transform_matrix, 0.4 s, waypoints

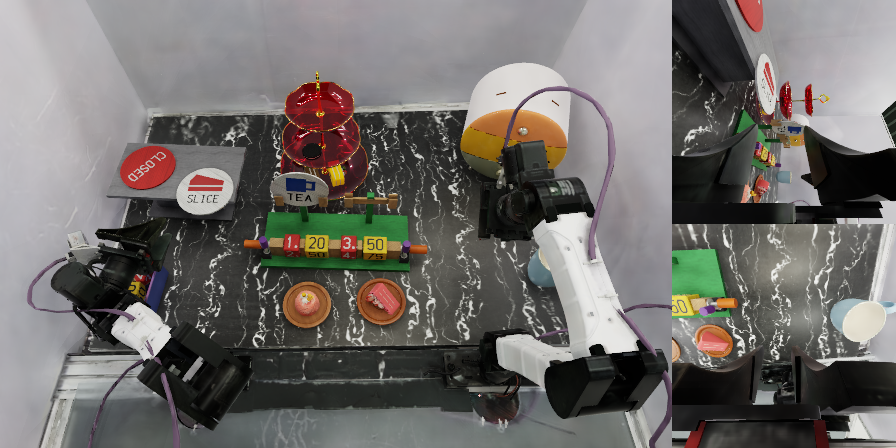R 219 -294 203, 45 -5 -89, -10 -99 0, 36. L 247 377 191, 98 -17 -9, 6 -15 99, 57. Camera -189 3 940, 51 1 -86, -1 -100 -2
right matrix: 0.886 -0.104 0.452 0.219 -0.092 -0.995 -0.050 -0.294 0.455 0.003 -0.891 0.203; gripper: 0.036
left matrix: 0.181 0.065 0.981 0.247 0.974 -0.152 -0.169 0.377 0.138 0.986 -0.091 0.191; gripper: 0.057

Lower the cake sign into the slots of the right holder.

right matrix: 0.886 -0.104 0.452 0.219 -0.091 -0.995 -0.050 -0.294 0.455 0.003 -0.890 0.203
left matrix: 0.204 0.024 0.979 0.290 0.978 0.029 -0.204 0.346 -0.034 0.999 -0.017 0.140
